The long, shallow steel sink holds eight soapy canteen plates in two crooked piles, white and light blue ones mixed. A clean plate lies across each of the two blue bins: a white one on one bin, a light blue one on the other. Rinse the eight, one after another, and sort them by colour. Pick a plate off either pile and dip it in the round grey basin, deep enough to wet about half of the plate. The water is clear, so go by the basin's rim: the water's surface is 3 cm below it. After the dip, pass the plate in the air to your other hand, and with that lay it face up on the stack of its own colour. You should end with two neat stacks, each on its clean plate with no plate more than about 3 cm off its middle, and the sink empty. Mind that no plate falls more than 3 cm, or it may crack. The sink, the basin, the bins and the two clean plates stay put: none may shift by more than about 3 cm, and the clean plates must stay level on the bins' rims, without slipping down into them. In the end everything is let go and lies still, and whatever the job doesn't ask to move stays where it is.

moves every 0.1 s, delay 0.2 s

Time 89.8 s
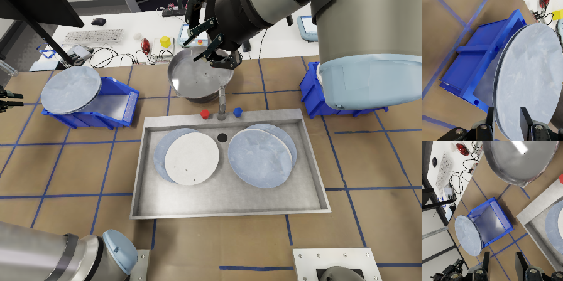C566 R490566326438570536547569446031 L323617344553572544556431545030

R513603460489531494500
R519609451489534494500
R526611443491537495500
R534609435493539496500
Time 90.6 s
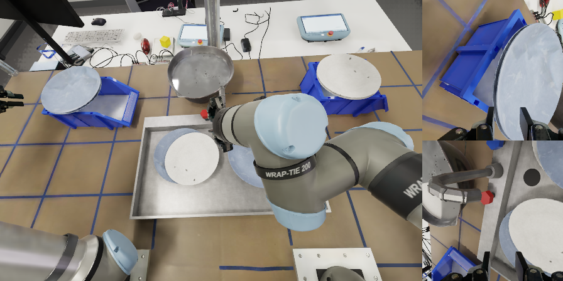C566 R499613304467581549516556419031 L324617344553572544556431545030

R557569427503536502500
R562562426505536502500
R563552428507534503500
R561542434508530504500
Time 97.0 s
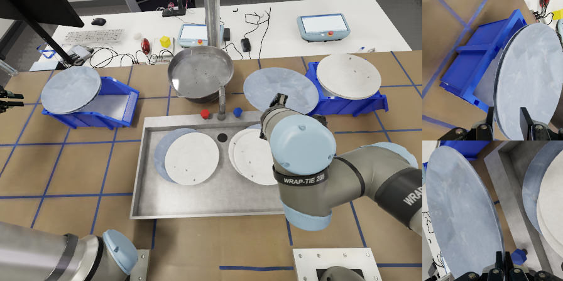C566 R545611324515574566470567432005 L324617344553572544556431545030

R520477524499501497495
R511488512
R505495506
R502499503
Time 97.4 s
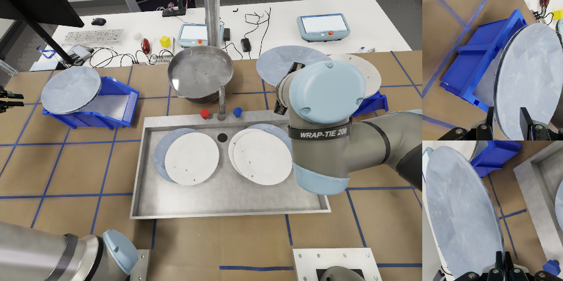C566 R553602334519574565471567432005 L324617344553572544556431545030

hold
hold
hold
R495502503499498500495
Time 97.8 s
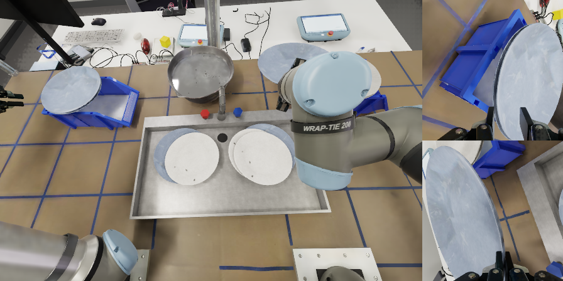C566 R553601334519574565471567432005 L324617344553572544556431545030

R483502513496494501495
R464504527492487502495
R442505541487480504495
R421507552483472506495
R404509557480467508495
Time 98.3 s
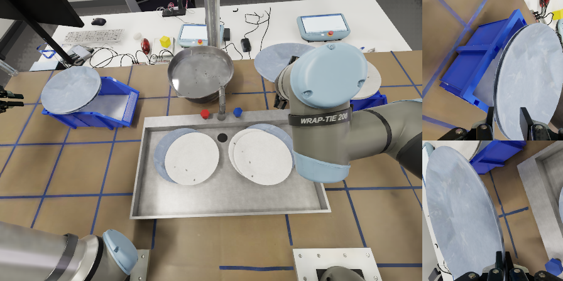C566 R548602339514577563475564427005 L324617344553572544556431545030

R393509558479463510495
R388509553479461512495
R390508546480462513495
R399506536482465513495
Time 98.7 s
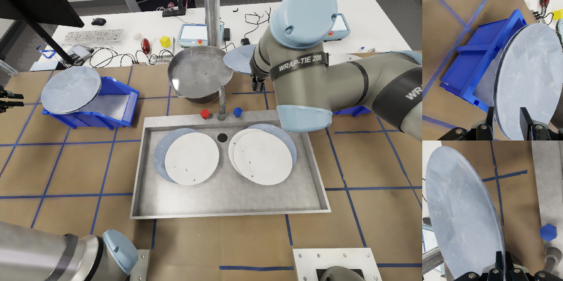C566 R526604353493586550494549413005 L324617344553572544556431545030

R414505527485471512495
R435503518489478510495
R457502510493486507495
R474501505496492504495
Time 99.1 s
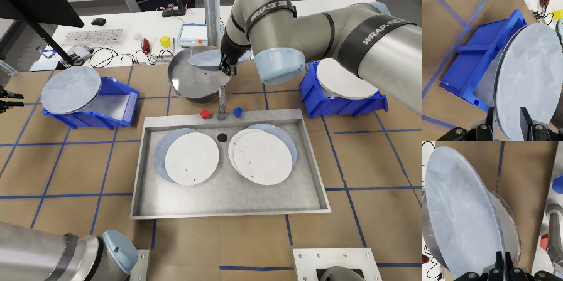C566 R503606362472591532514537408005 L324617344553572544556431545030

R486500502498496502495
R492500500
R496500500
R497500499
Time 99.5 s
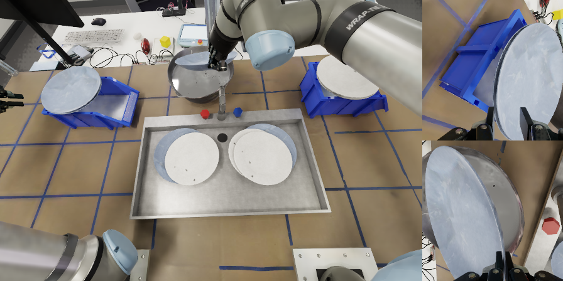C566 R497606363467591527519534408005 L324617344553572544556431545030

R498500499
hold
hold
hold
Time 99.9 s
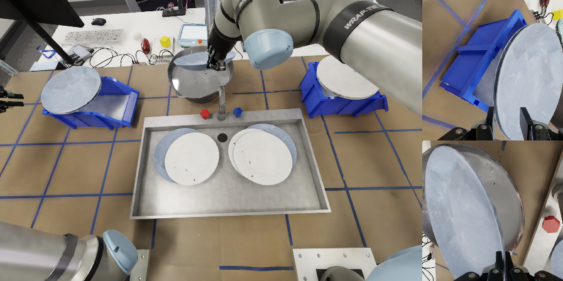C566 R496606363467591526520534408005 L324617344553572544556431545030

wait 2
R499507505498500500495
R494524516494499499495
R488547529488498498495
R483569538483496497495
R481580540481496497496
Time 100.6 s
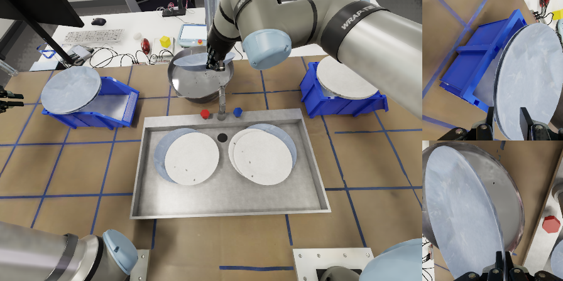C566 R495609365467591524520531407005 L324617344553572544556431545030

R484573533482496497496
R488554522487497498496
R493534513492498499495
R496519506496499499495
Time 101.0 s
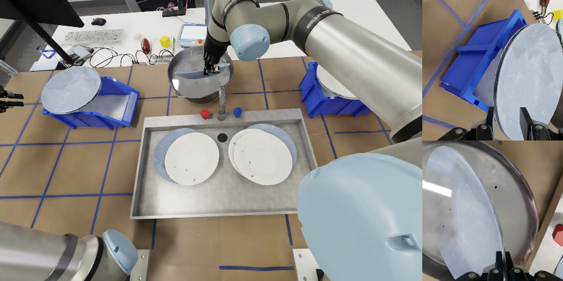C566 R491626374469595509524517404005 L324617344553572544556431545030

R498509503
R499504501
R500502501
hold
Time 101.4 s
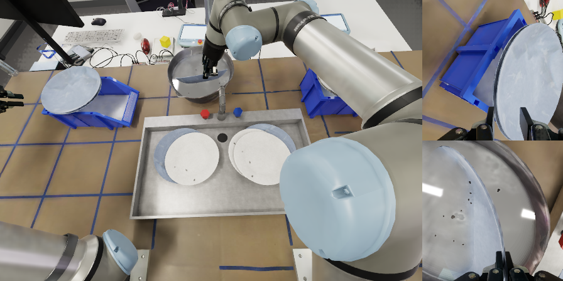C566 R490631375470595505525513404005 L324617344553572544556431545030

hold
hold
hold
hold
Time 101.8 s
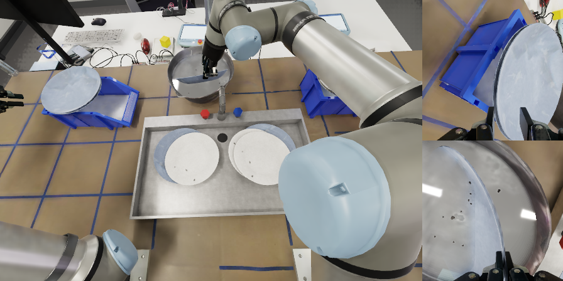C566 R490631375470595505525513404005 L324617344553572544556431545030

R500495497500499501495
R502483490502495504496
R504466479505490508496
R507444464509483513496
R510426448514477517496
R512414432519472520496
R514408417523469521496
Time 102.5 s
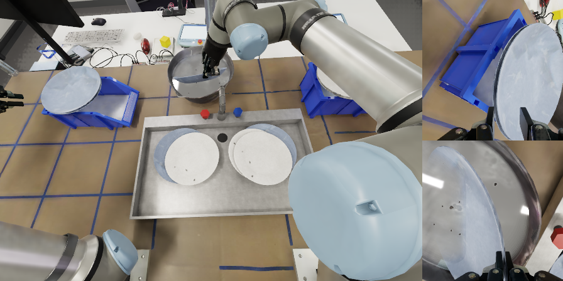C566 R491623370463593506533519408005 L324617344553572544556431545030

R514408405527467522496
R511430424522475517496
R510436420524475517496
R509443419525477516496
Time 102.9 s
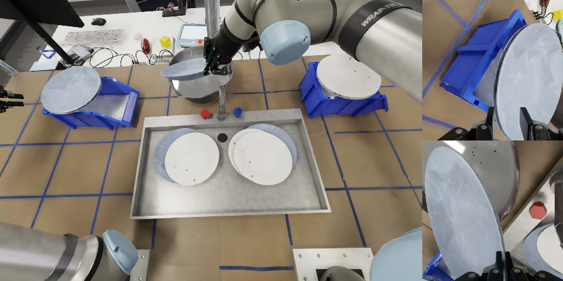C566 R494602350445583510549542424005 L324617344553572544556431545030

R509448417525477515496
R508455422524480513496
R506467438519484510496
R504478458513490507496
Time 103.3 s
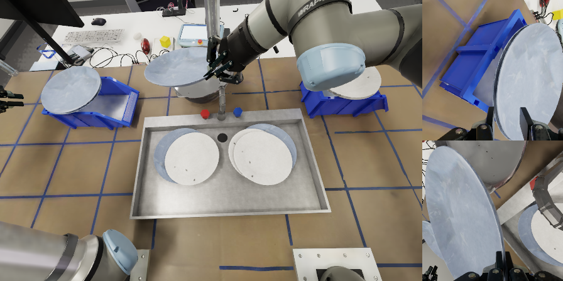C566 R496589332433573514555562444005 L324617344553572544556431545030

R502487475508494504496
R501493487504497502496
R501496494
R501498497
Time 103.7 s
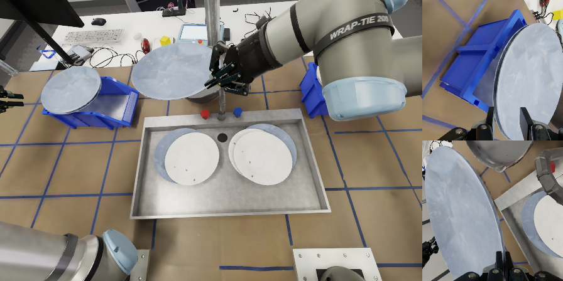C566 R497584322428567515556570456005 L324617344553572544556431545030

R501498498
hold
hold
hold
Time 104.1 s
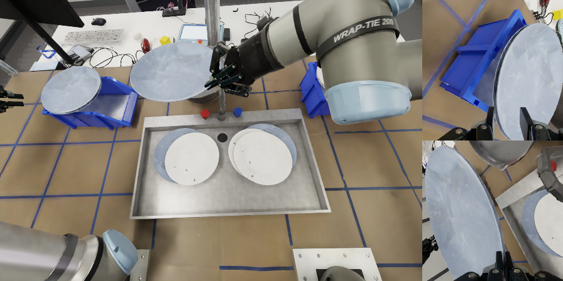C566 R497583321427567515556571457005 L324617344553572544556431545030

hold
L517494504500502499500
L561477513500507497500
L626454520499514495500
L619457518499514495500
L596466513499511496500
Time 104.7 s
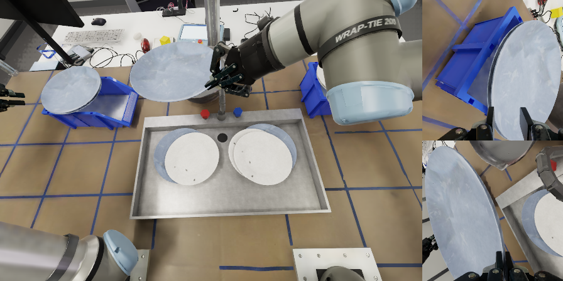C566 R497583321427567515556571457005 L331614346556571542557430543030

L636453507498516495500
L608463503499512496500
L667444491498519494500
L635455489498516495500
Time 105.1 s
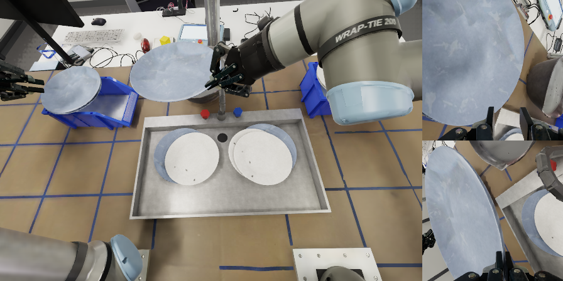C566 R497583321427567515556571457005 L361604349563569535559428537030

L604466489498512496500
L637456472497517495500
L606466476498513496500
L643454457497518495500
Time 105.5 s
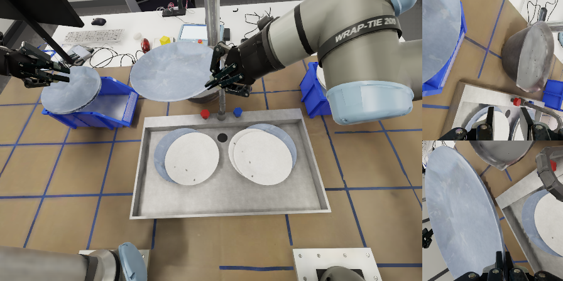C566 R497583321427567515556571457005 L392593347569567525560426531030

L611465463498514496500
L621462451497515496500
L602468454497513496500
L575477464498510497500
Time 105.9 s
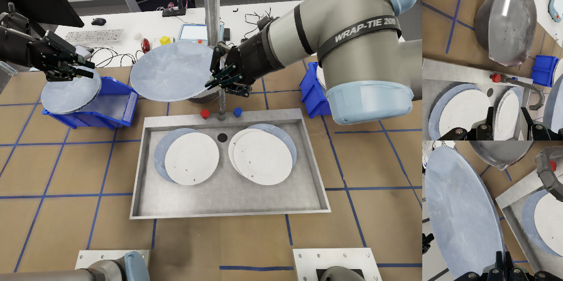C566 R497583321427567515556571457005 L422584339575565515561425524030

L549485475498507498500
L527492486499504499500
L513496492
L506499496
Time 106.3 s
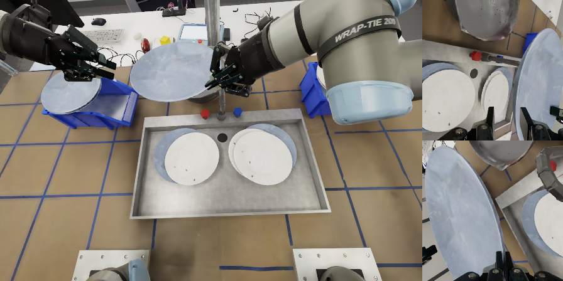C566 R497583321427567515556571457005 L439578331577564507561424520030

L503500498
hold
hold
hold
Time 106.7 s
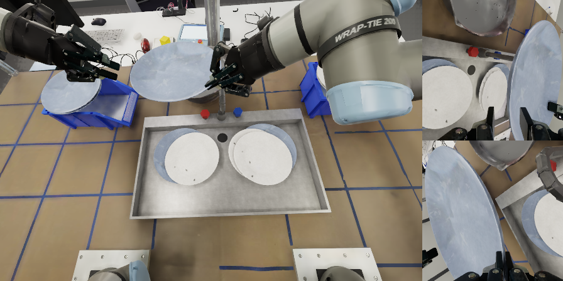C566 R497583321427567515556571457005 L441578330577563507561424520030

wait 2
L504503501
L509506502
L514509503
L518511503500500501500
L520512503
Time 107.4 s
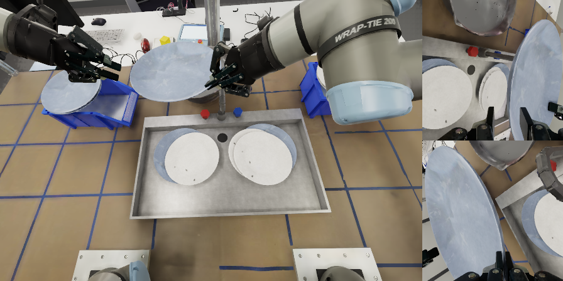C566 R497583321427567515556571457005 L442579330577563507561424520030

L521513503
L521513503499500501500
L519511503
L515509502
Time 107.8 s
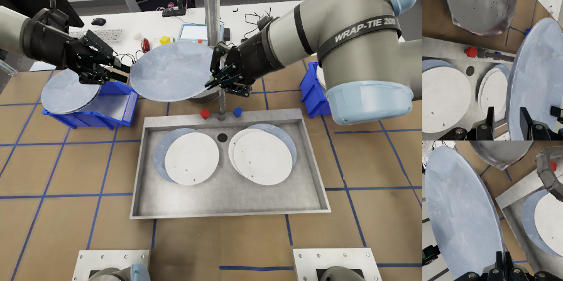C566 R497583321427567515556571457005 L447582331577564506562424520030

L512508502
L509507501500500501469
L507506501500500500469
L505505501500500500469
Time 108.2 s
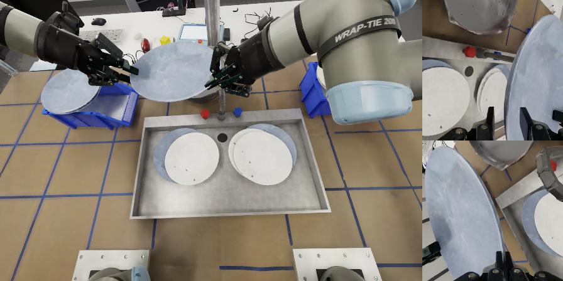C566 R497583321427567515556571457005 L451584331576564506562424521030

L503503501
L502502501500500500476
L501501501500500500492
L501501500500500500495
